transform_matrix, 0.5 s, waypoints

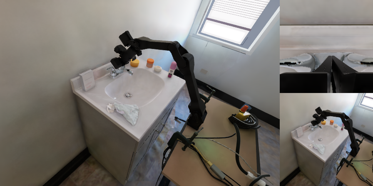R 572 -4 67, 59 0 -81, 0 -100 0, 0. Camera 70 576 519, 35 -66 -66, -80 -57 15
matrix: 0.811 -0.003 0.586 0.572 -0.003 -1.000 0.000 -0.004 0.586 -0.002 -0.811 0.067; gripper: 0.000

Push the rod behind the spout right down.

matrix: 0.811 -0.005 0.585 0.566 -0.007 -1.000 0.001 -0.004 0.585 -0.005 -0.811 0.099; gripper: 0.044
